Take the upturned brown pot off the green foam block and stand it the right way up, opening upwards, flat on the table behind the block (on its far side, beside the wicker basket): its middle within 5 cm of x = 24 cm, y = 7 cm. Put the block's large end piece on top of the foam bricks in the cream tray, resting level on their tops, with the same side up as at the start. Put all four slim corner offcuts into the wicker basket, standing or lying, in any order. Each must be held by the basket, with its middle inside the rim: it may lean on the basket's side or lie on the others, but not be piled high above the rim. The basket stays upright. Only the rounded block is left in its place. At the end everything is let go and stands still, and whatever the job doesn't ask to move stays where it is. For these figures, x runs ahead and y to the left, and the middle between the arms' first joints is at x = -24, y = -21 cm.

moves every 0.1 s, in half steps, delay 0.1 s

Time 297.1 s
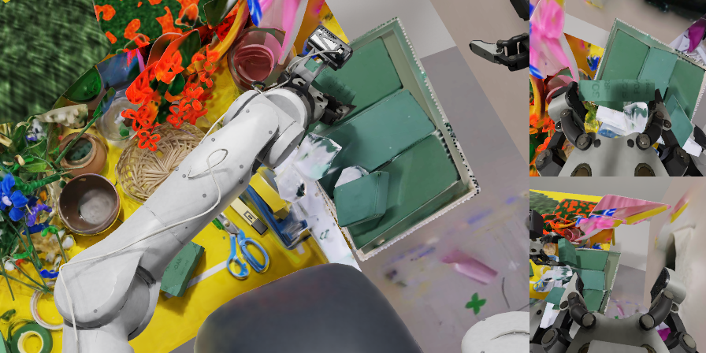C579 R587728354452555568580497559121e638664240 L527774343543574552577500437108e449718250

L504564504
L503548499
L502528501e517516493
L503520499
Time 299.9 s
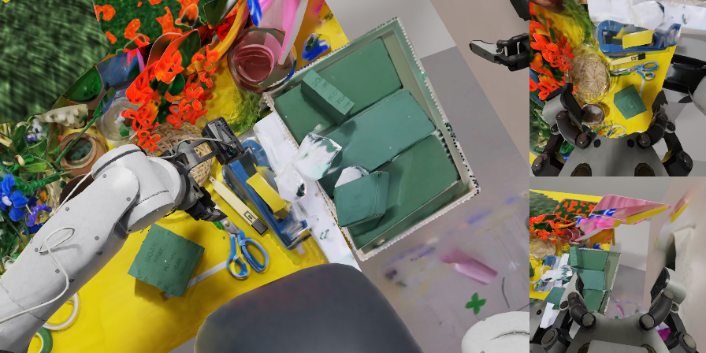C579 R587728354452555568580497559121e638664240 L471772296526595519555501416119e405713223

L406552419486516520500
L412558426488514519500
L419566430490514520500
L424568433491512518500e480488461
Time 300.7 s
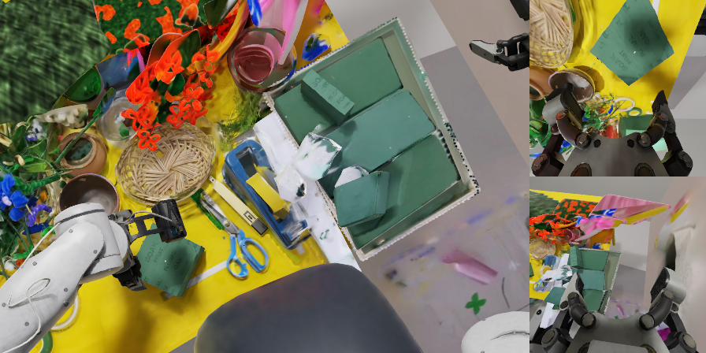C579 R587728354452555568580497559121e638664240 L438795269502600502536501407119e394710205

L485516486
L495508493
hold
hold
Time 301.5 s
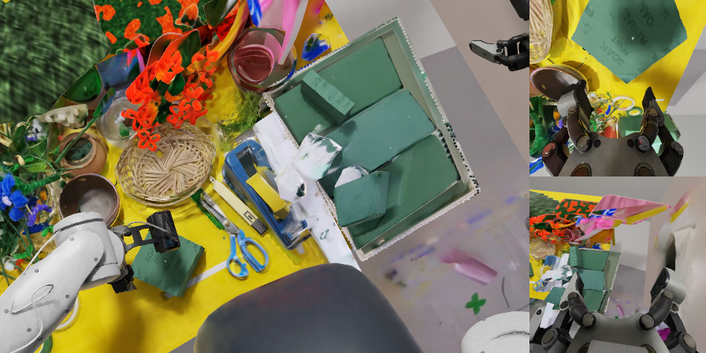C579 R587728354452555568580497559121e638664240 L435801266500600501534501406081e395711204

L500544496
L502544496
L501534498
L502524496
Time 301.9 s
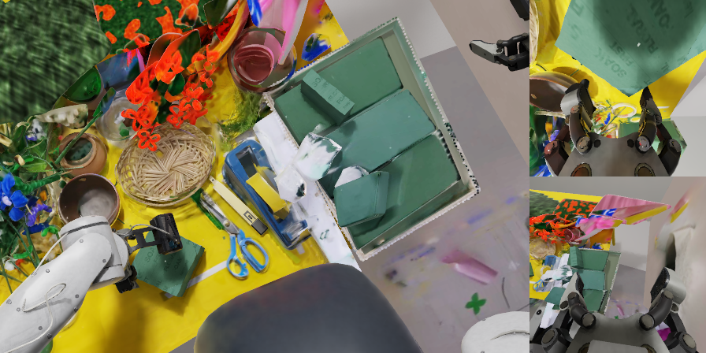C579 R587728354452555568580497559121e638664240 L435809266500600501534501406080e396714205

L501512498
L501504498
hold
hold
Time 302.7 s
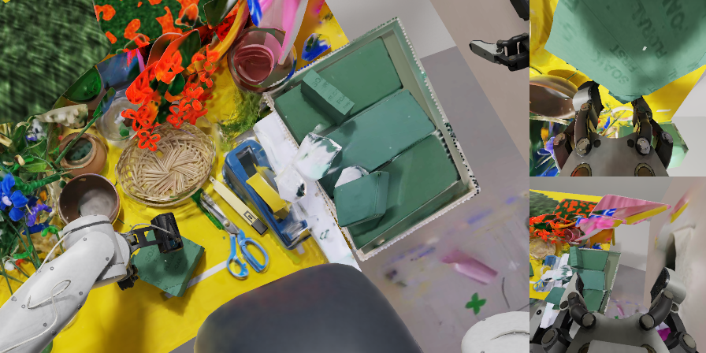C579 R587728354452555568580497559121e638664240 L435811267500600500535500406042e397715206

L499498502500500500464
L499498502500500500471
L496492500500500500471
L494484499500500500471
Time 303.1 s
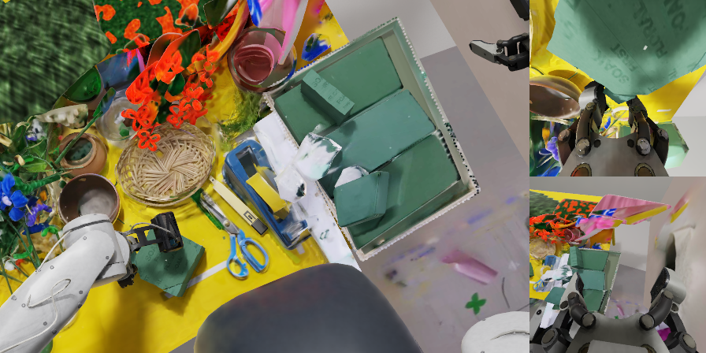C579 R587728354452555568580497559121e638664240 L435811267500600500535500406030e397715206

L491456500
L489430499
L491412504
L496404504
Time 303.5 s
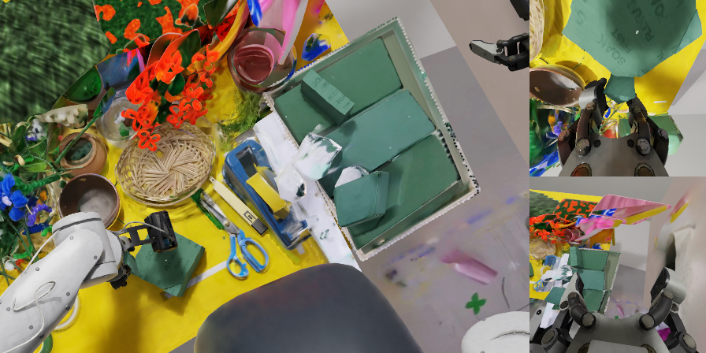C579 R587728354452555568580497559121e638664240 L433801266500600499535499406030e394711204

L499422506
L497444505
L499472502
L498490504
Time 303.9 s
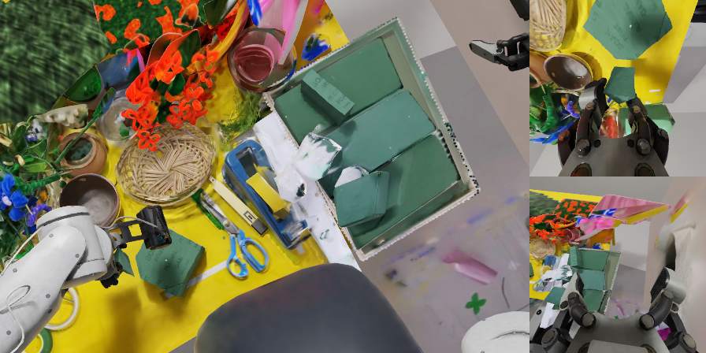C579 R587728354452555568580497559121e638664240 L433788266500600500535500406030e392706202

hold
hold
L505498516504494493490
L512498535507488486490
L524498568514476471490
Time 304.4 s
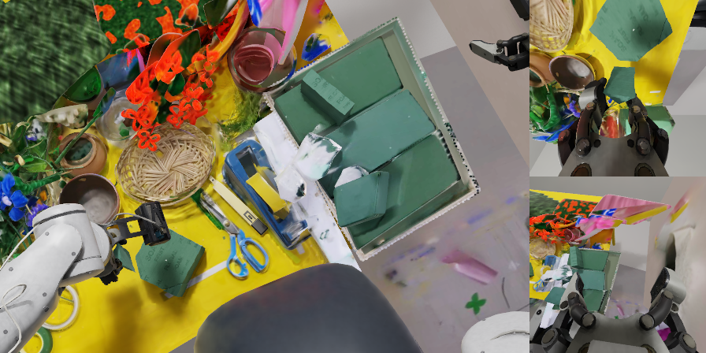C579 R587728354452555568580497559121e638664240 L434787269503600502537501407030e392706202

L534498593522466462490
L531508603525462459490
L533520599525464459490
L528538590528464463490
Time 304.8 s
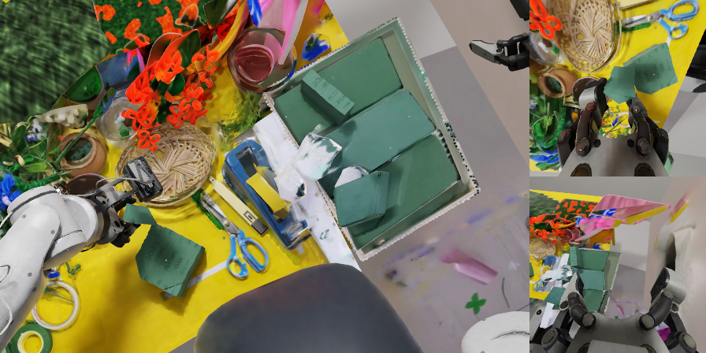C579 R587728354452555568580497559121e638664240 L441787288528594522558502419029e394709203

L528548586529466465490
L526558564520474474490
L527562554514480480490
L525564539508488488490e535554520
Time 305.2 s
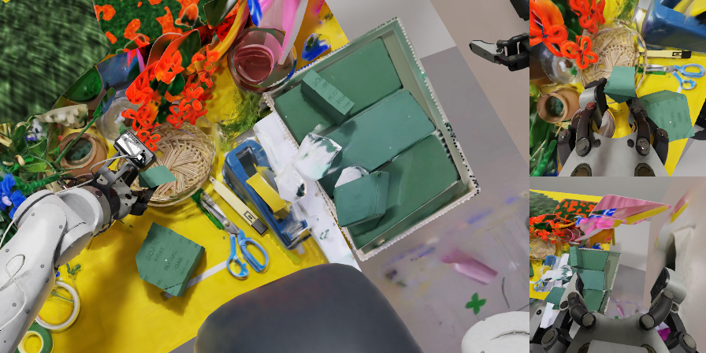C579 R587728354452555568580497559121e638664240 L446796305540579546575501434029e398719205

L522566527502496496490e537550523
L520556522
L520548519
L512534511
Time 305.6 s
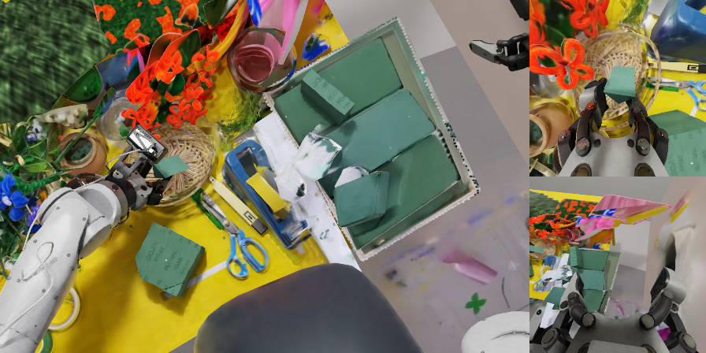C579 R587728354452555568580497559121e638664240 L450809312541577550577500436029e405727210

L509522505
L504510502
L502504501
hold
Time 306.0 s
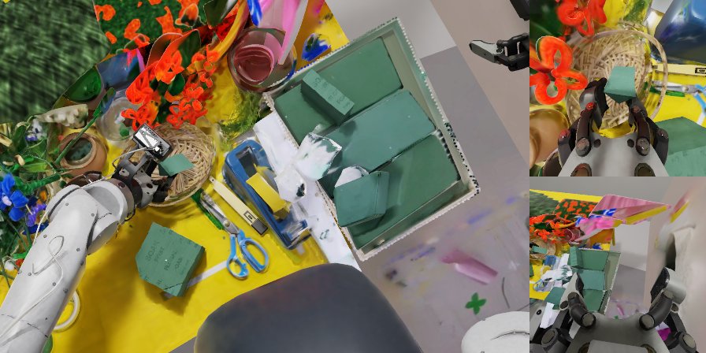C579 R587728354452555568580497559121e638664240 L451811313541577549577500436029e407729212

hold
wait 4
L499500497500500500514
L496500494500500500514
L492488489500500500512
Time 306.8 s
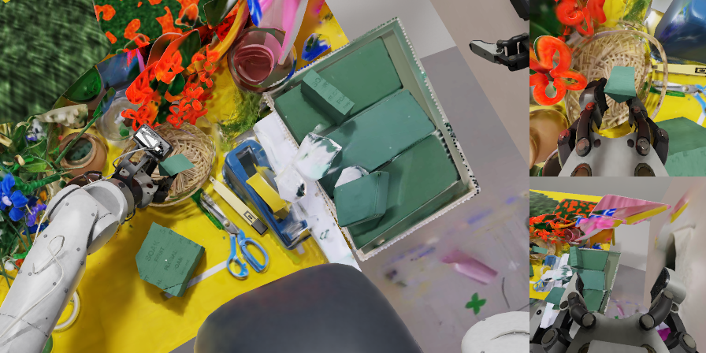C579 R587728354452555568580497559121e638664240 L451811313541577549577500436035e407729212

L488478485
L481454479
L475434474
L482432464499518506500
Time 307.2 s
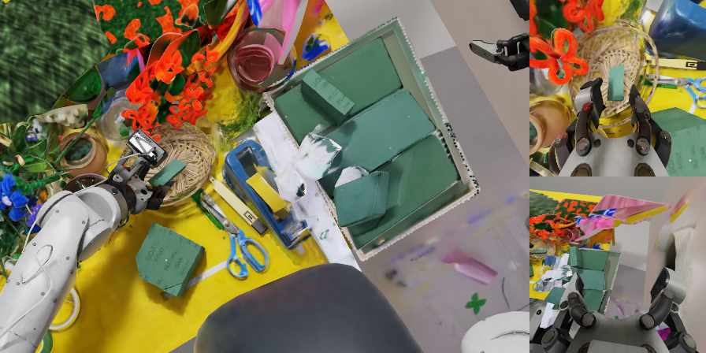C579 R587728354452555568580497559121e638664240 L449806308541577548577499436042e403726208

L493440452498538513500
L502456447495552518500
L508472444494560521500
L515476443495566524500e498482517
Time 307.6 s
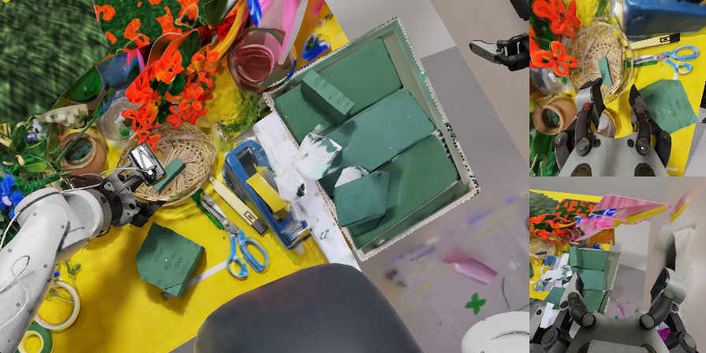C579 R587728354452555568580497559121e638664240 L449796297546583532553503416042e398718205

L516478441495568524500e500482522
L522480444497570523500
L520484443499570524500
L521492441503570524500
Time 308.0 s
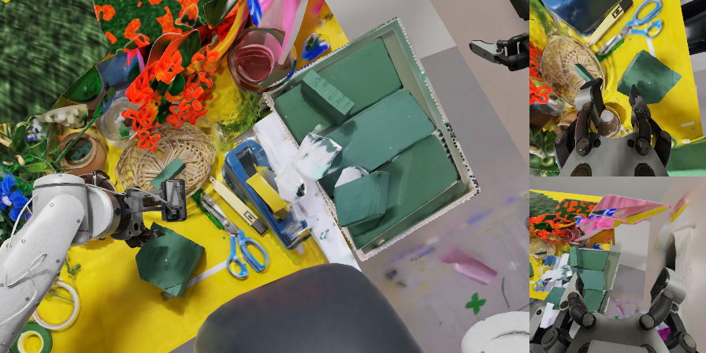C579 R587728354452555568580497559121e638664240 L453792284541591506505504400042e398712211

L509498437506574528500
L511504434507574526500e513418545
L514508437512572526500
L519514436513572522500
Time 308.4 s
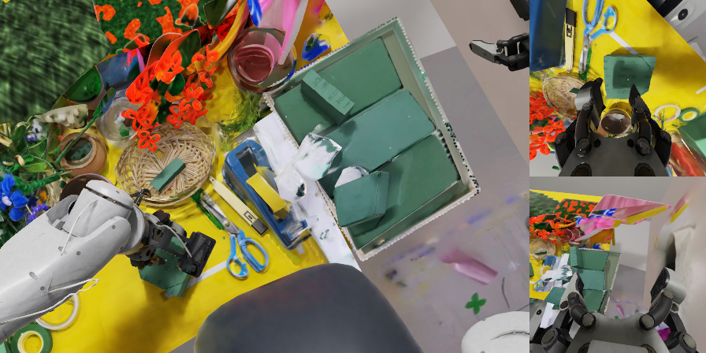C579 R587728354452555568580497559121e638664240 L456793271523597494453505412042e399694221

L524516434513572518500e516466526
L522518435513568518500e521462533
L518518437513566518500
L514512454509548513500
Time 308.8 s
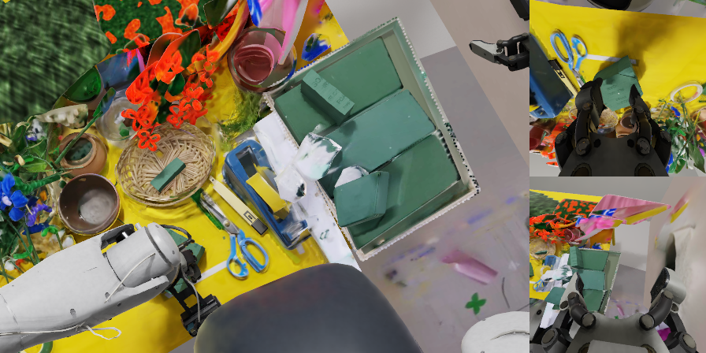C579 R587728354452555568580497559121e638664240 L460797259506600497415503447042e402688227

L512508468505530507500
L505502487504516504500e519476521
L503500495e514476516
hold
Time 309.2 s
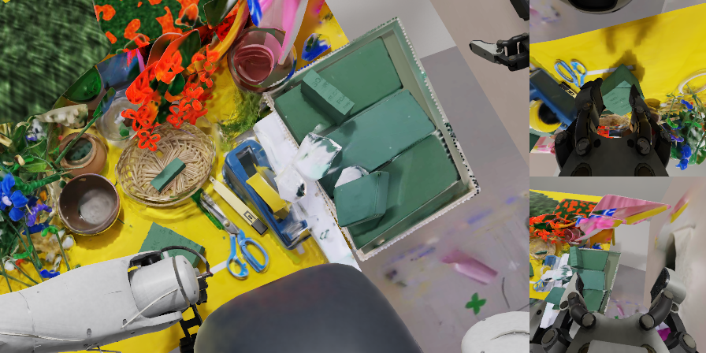C579 R587728354452555568580497559121e638664240 L462798253500600500406500465042e405685231

hold
hold
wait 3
L504508502500498500534
L504516504498498499534
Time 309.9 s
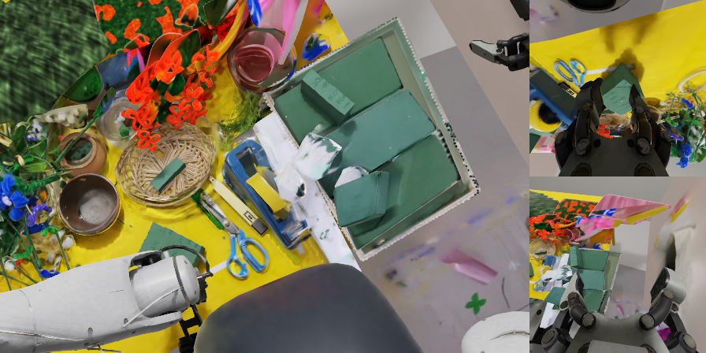C579 R587728354452555568580497559121e638664240 L462798254500600501406500465054e407684232

L506530505499500497522e526496529
L505538507500500500505e534496535
L495540502
L498542499
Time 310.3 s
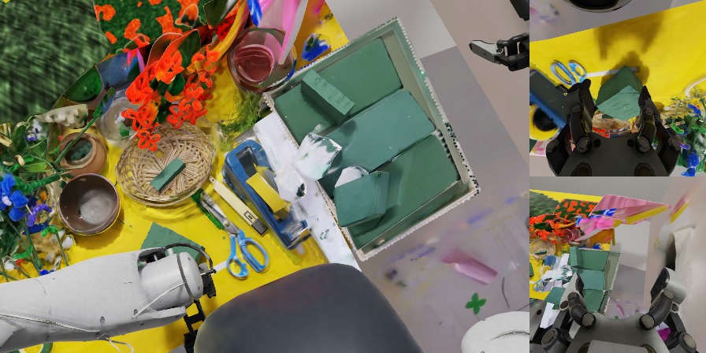C579 R587728354452555568580497559121e638664240 L463805255500600501407500464075e411685237

L500534496e521508520
L501524498e525496522
L496510500
L496504500
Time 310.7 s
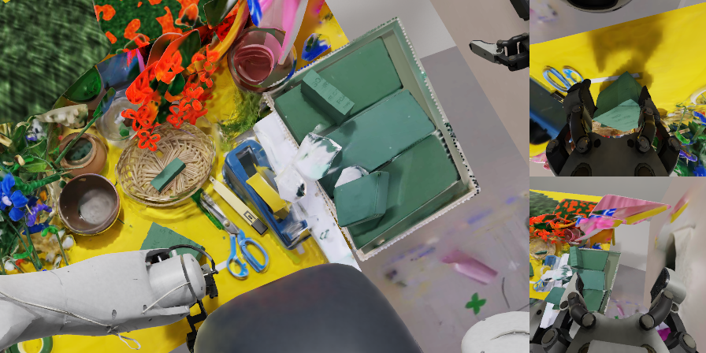C579 R587728354452555568580497559121e638664240 L463810255500600500407500464075e414686240

hold
hold
hold
L506500501500500500460
L511500501500500500460
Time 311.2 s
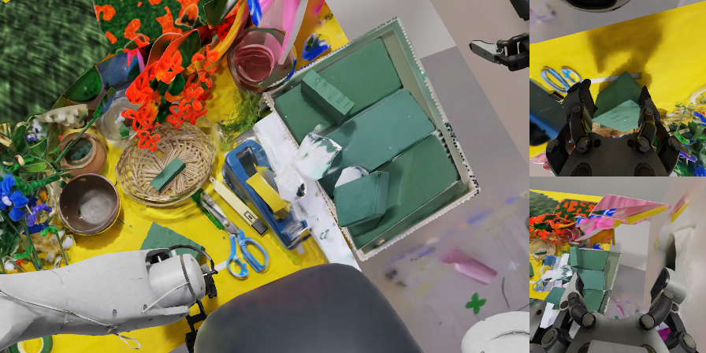C579 R587728354452555568580497559121e638664240 L463810255500600500407500464069e415686240

L509500500500500500460
L503500499500500500460e508492506
L500500500500500500466e508492506
L500500500500502500467
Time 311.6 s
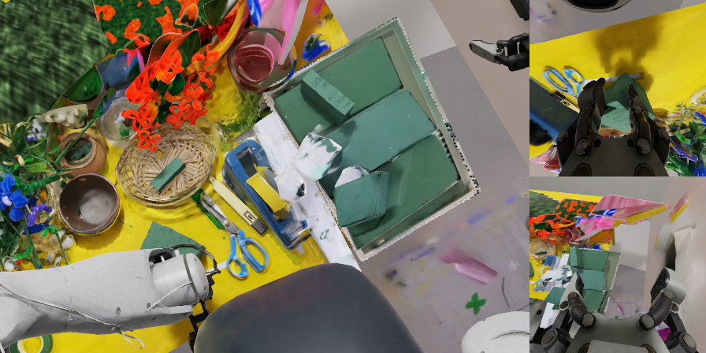C579 R587728354452555568580497559121e638664240 L464810255500600500407500464034e416686241

L502494496498500499467
L504486493
L503456490500500500469
L503430490500500500469e497434487
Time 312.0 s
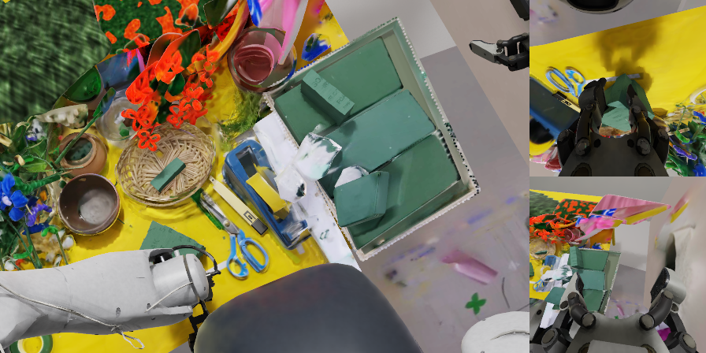C579 R587728354452555568580497559121e638664240 L464808254500600499407500464031e416683241

L504412497503500499469e502414483
L499406502
L499424502
L500444504
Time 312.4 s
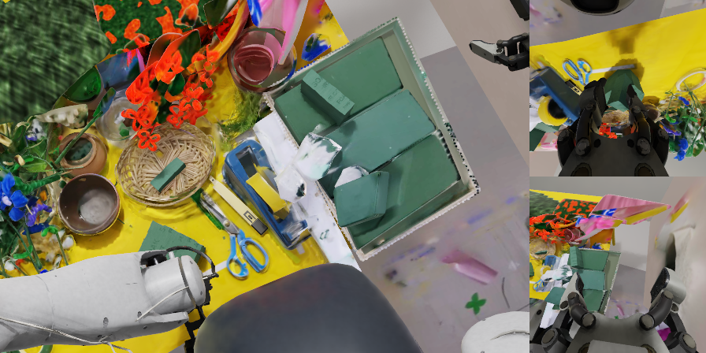C579 R587728354452555568580497559121e638664240 L465792253500600500407500464031e415669237

L500472500e513464493
L500490500e515476501
hold
hold
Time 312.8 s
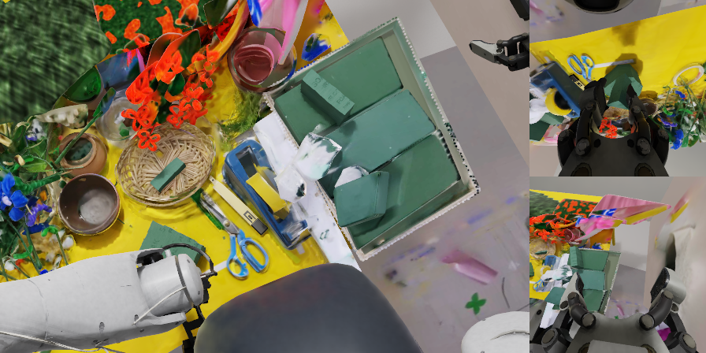C579 R587728354452555568580497559121e638664240 L465786253500600501407501464031e416663235

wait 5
L497500510496490496490
L495500520493478492490
L485500544489456486490
L484502555482442478490e476514486
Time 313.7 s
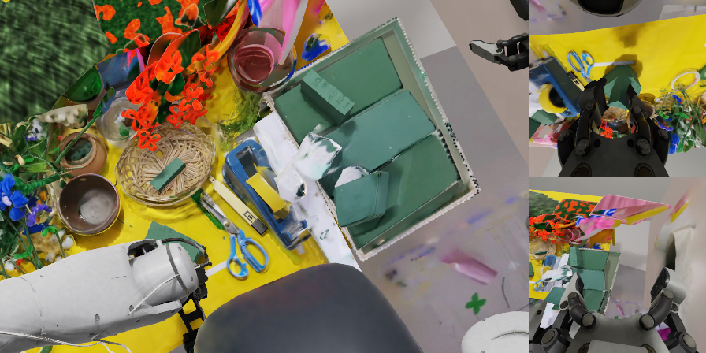C579 R587728354452555568580497559121e638664240 L464786255505600496412503453031e414664234

L479502568483434476490e478520487
L476502566483432476490
L475504563484432474490
L475506563484434474490
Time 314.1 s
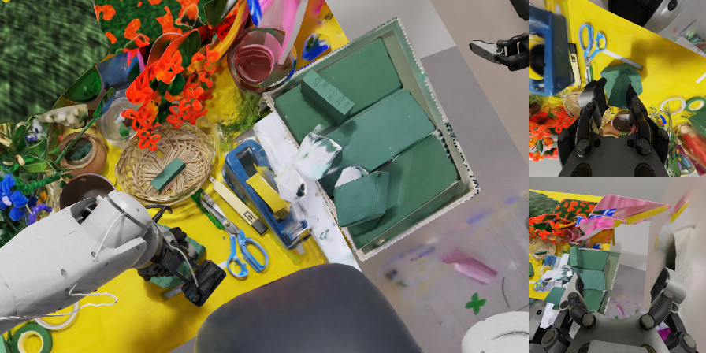C579 R587728354452555568580497559121e638664240 L461786267527596490444508418031e409669231

L477508564487434473490
L477510564489432472490
L476514562494432472490
L474516561497432471490
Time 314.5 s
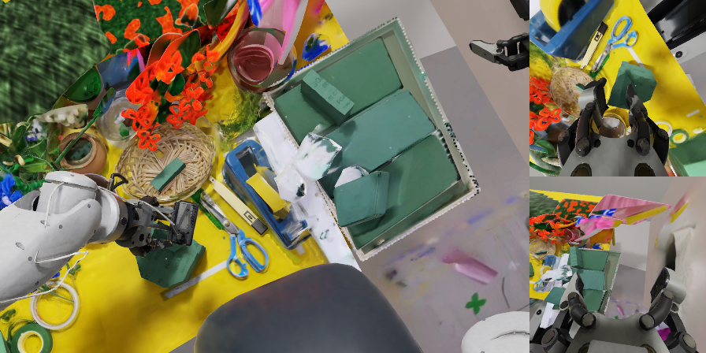C579 R587728354452555568580497559121e638664240 L458787281549587501491506401031e404677228

L476520557502434470490
L476522557505434471490
L477526551508434471490
L478526552510434471490e475568456
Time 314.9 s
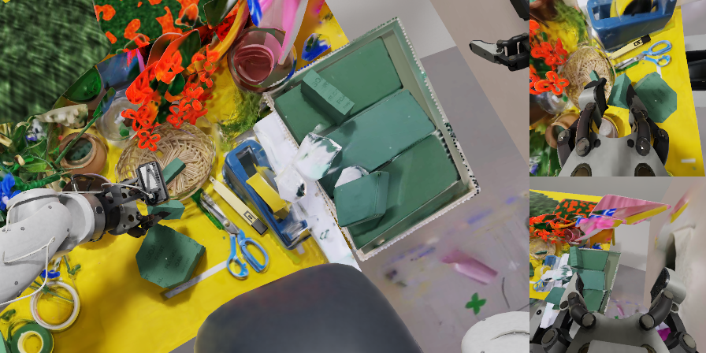C579 R587728354452555568580497559121e638664240 L453790294560574531540506409031e399686222

L486538551507438472490e487576469
L494544553507444472490
L510554543504468484490
L522560531501488494490
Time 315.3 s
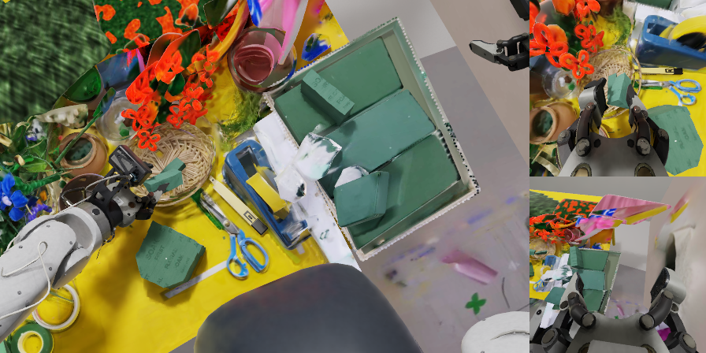C579 R587728354452555568580497559121e638664240 L450797306553560560575500434031e398700218

L524548528
L520544523
L512530515
L507522508e510522503
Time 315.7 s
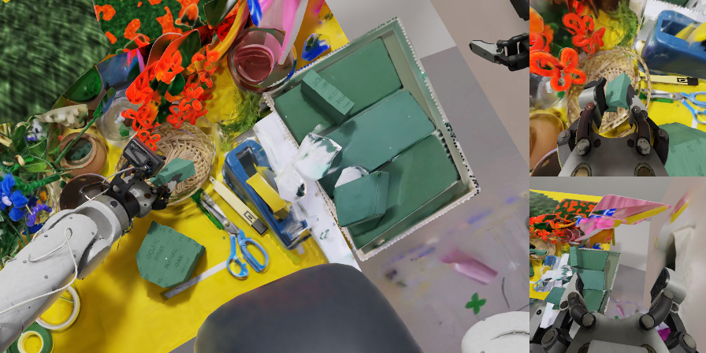C579 R587728354452555568580497559121e638664240 L455805312552558562577500436031e403708224

L500514500
L498510495
L496508494
L496508494
